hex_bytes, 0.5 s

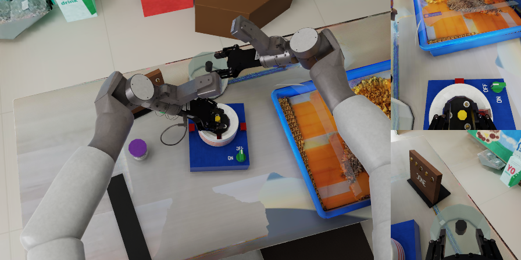R 61 867 530, -80 57 17, 22 0 98, 49. L 62 866 367, 77 64 1, 2 0 -100, 33. Camera 985, 0 93 36, 100 0 0

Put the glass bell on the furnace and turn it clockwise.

8008008008008008004B57C37FC58C800809803859
